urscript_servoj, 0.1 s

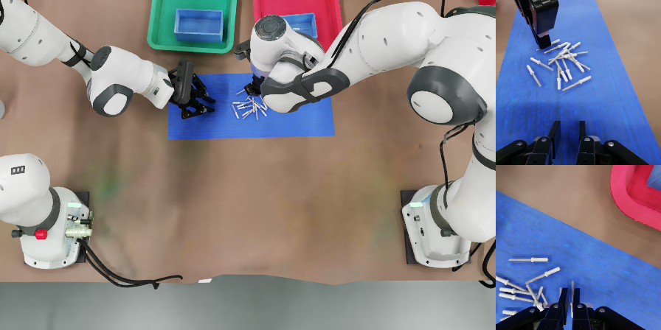R joints 40 31 12 -119 -9 149 31, 350 -59 24, -2 0 -100, 47 -88 -1, 9. L joints 16 51 -42 -144 46 196 40, 313 104 17, -7 -69 -72, -99 11 0, 24. Camera -158 -23 1257, 23 1 -97, 0 -100 -1
servoj([0.6976, 0.5466, 0.2097, -2.0697, -0.1598, 2.5918, 0.5389]) # right
rq_move(228) # right
servoj([0.2780, 0.8910, -0.7357, -2.5093, 0.8048, 3.4225, 0.6931]) # left
rq_move(185) # left

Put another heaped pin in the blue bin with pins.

servoj([0.7272, 0.5590, 0.1819, -2.0661, -0.1872, 2.6098, 0.5845]) # right
rq_move(226) # right
servoj([0.2761, 0.8964, -0.7345, -2.5027, 0.8025, 3.4175, 0.6919]) # left
rq_move(184) # left
